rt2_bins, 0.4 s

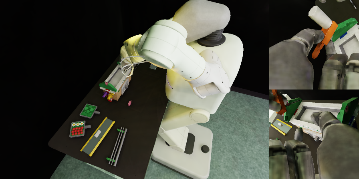R 413 -99 270, 77 62 -15, 64 -72 26, 28, tips -32 -78 199, -28 -110 199, -15 -76 100, 4 -80 92, 22 -87 79. L 443 -18 299, 3 -92 -39, 36 37 -86, 11, tips -29 94 190, -30 112 190, -12 79 98, 5 80 91, 24 86 80. Camera 148 690 863, 22 -61 -76, -94 -34 0

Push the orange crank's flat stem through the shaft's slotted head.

0 113 149 147 164 157 133 175 128 128 128 128 128 128 128 128 128 128 128 128 128 128 128 128 128 128 128 128 128 255 128 128 128 128 128 128 128 128 128 128 128 128 128 128 128
